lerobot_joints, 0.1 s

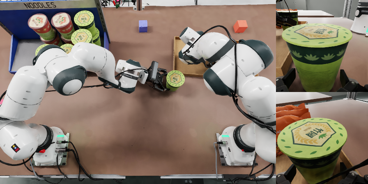R joints 59 48 -40 -110 -13 106 140, 459 -515 48, -32 -80 -51, -92 39 -2, 90. L joints -45 53 -12 -95 -112 135 151, 335 -181 35, -20 -93 -32, -98 20 2, 90. Camera -91 13 1034, 35 1 -94, 0 -100 -1
{"right_j1.pos": 58.8, "right_j2.pos": 47.5, "right_j3.pos": -39.7, "right_j4.pos": -110.2, "right_j5.pos": -13.2, "right_j6.pos": 106.5, "right_j7.pos": 140.3, "right_grip.pos": 100, "left_j1.pos": -44.8, "left_j2.pos": 52.6, "left_j3.pos": -12.3, "left_j4.pos": -94.8, "left_j5.pos": -111.7, "left_j6.pos": 134.7, "left_j7.pos": 150.7, "left_grip.pos": 100}

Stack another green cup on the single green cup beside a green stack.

{"right_j1.pos": 57.4, "right_j2.pos": 51.0, "right_j3.pos": -39.3, "right_j4.pos": -108.4, "right_j5.pos": -13.3, "right_j6.pos": 106.4, "right_j7.pos": 140.0, "right_grip.pos": 100, "left_j1.pos": -46.5, "left_j2.pos": 55.2, "left_j3.pos": -11.3, "left_j4.pos": -91.6, "left_j5.pos": -112.6, "left_j6.pos": 134.2, "left_j7.pos": 150.7, "left_grip.pos": 100}
